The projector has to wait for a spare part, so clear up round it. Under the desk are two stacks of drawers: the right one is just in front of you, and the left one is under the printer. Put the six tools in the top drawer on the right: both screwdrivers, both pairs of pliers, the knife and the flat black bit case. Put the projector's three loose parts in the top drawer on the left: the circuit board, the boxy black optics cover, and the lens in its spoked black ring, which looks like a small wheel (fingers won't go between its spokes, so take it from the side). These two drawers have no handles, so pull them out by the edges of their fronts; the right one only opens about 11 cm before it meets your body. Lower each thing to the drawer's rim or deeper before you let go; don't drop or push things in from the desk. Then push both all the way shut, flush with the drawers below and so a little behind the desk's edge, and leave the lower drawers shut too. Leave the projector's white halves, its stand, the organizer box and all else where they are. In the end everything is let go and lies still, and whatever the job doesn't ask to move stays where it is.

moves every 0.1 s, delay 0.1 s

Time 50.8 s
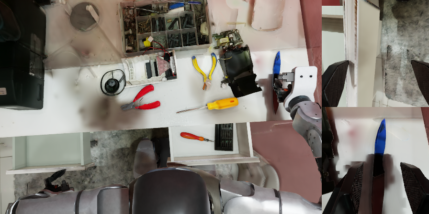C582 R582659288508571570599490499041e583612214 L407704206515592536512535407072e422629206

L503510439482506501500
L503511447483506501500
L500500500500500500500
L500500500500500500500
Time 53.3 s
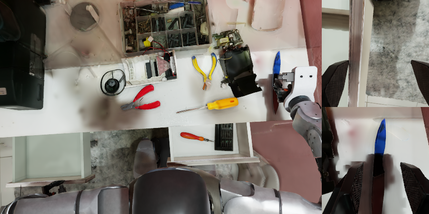C582 R582659288508571570599490499041e583612214 L407702197517597515515512402071e422627207

L504523466489504500500
L504523467489504499500
L504524469490504499500
L500500500500500500500
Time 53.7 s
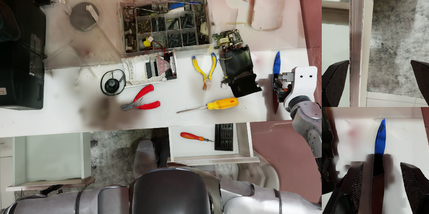C582 R582659288508571570599490499041e583612214 L409702193520597512517509402070e422627206

L500500500500500500500
L497503496497502501500
L497505497494504500500
L495502497495503501500
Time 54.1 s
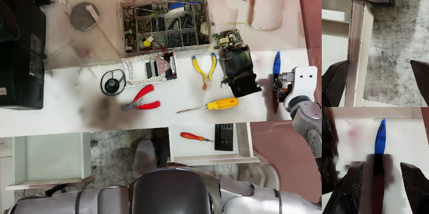C582 R582659288508571570599490499041e583612214 L410702195521597515518511402070e422627206

L497502497497502502500
L497502497498501502500
L497503497
L497503497
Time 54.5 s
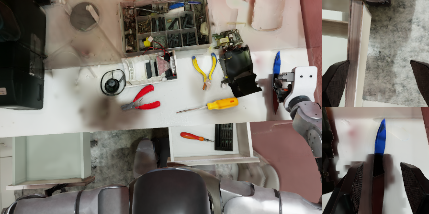C582 R582659288508571570599490499041e583612214 L410702195521597513517509402070e422627207

L497503497
L498503497
L498503497
L498485498499502502490
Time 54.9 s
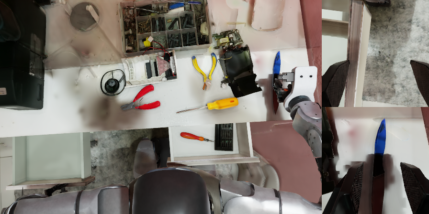C582 R582659288508571570599490499041e583612214 L410702195521597513517509402070e422625207

L498468499499501502490
L505469513504504495493
L509481525508507491500
L507491525507508491500
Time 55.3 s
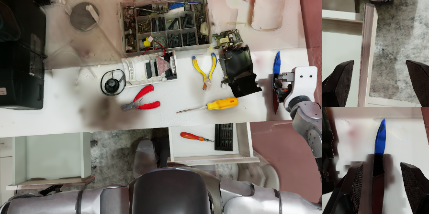C582 R582659288508571570599490499041e583612214 L410693200523596518513515402059e422621209

L505490527508509492500
L506489531509510492500
L505490526507509494500
L506489526508509495500
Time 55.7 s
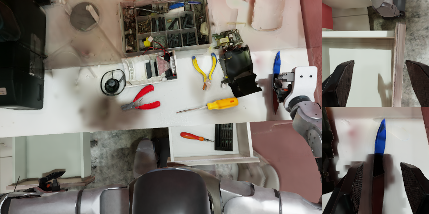C582 R582659288508571570599490499041e583612214 L412690212535590525504526403059e422622210

L508487530509511494500
L507488527509510495500
L507487526508510496495
L510486528510511496495
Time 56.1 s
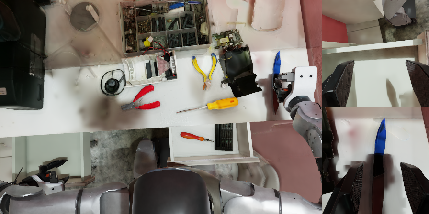C582 R582659288508571570599490499041e583612214 L415686221544585530495536407056e422622212

L509487527510510497500
L510485526510510497500
L512483531512511497500
L511484527511509498500
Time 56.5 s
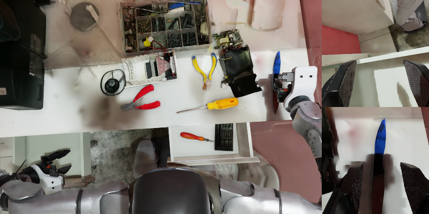C582 R582659288508571570599490499041e583612214 L419682232552578535485549414054e423621213

L513483527511509498500
L515481530513510498500
L514482529513509498500
L515481527513509498495
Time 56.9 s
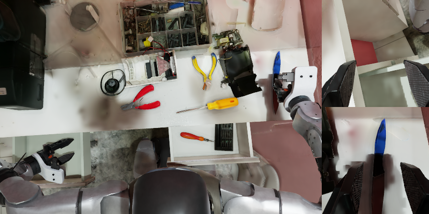C582 R582659288508571570599490499041e583612214 L424676241558571539478560423054e423618214

L517480530514510498495
L516480529514509498500
L517481530513508498500
L519480533514508498500
